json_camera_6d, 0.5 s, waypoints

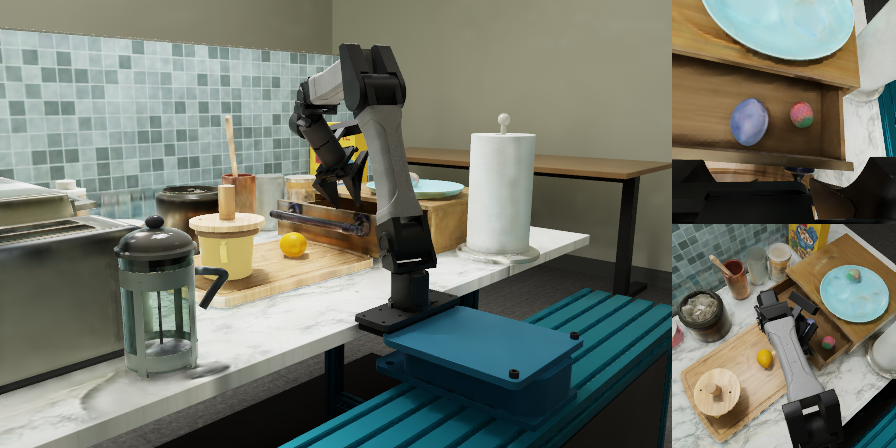R 22 -48 1364, 49 71 50, 76 -7 -64, 59. Camera 347, 0 -98 -19
{"arm": {"position": [0.022, -0.048, 1.364], "rotation": [0.419, -0.698, 0.581, 0.765, -0.074, -0.640], "gripper": 0.059}}

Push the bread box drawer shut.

{"arm": {"position": [-0.028, -0.026, 1.347], "rotation": [0.553, -0.675, 0.488, 0.719, 0.091, -0.689], "gripper": 0.058}}
